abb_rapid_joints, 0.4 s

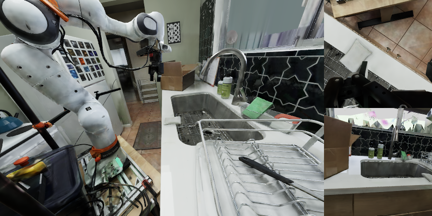R joints -5 -22 -1 -120 -2 85 7, 370 -43 499, -26 -1 -97, 21 97 -7, 88. Camera -50 -553 627, 59 68 -43, 70 -70 -13
MoveAbsJ [-4.8,-22.1,-0.6,-120.1,-2.1,84.9,7.2], vmax, fine, tool0;
g_MoveTo 88.0;

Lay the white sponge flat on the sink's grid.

MoveAbsJ [-13.0,-26.4,-4.9,-141.4,-3.0,111.1,20.0], vmax, fine, tool0;
